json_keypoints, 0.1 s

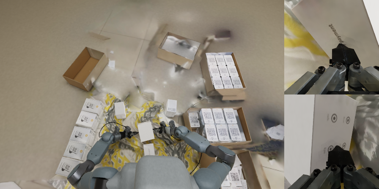R 394 -21 111, 17 76 -63, 60 -58 -55, 0. L 357 116 110, 29 -80 -52, -62 -57 53, 0. Camera 76 53 1488, 44 3 -90, 5 -100 -1
{"right": {"points": [373.6, -112.1, 186.2, 387.7, -15.0, 116.4, 399.8, -26.7, 105.5]}, "left": {"points": [321.5, 212.4, 172.1, 350.3, 110.5, 114.8, 362.8, 121.9, 104.2]}}

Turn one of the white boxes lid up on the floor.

{"right": {"points": [371.1, -97.4, 207.7, 379.1, 0.2, 137.6, 396.6, -7.6, 131.7]}, "left": {"points": [316.8, 203.9, 191.7, 346.6, 101.9, 135.1, 362.9, 111.9, 129.1]}}
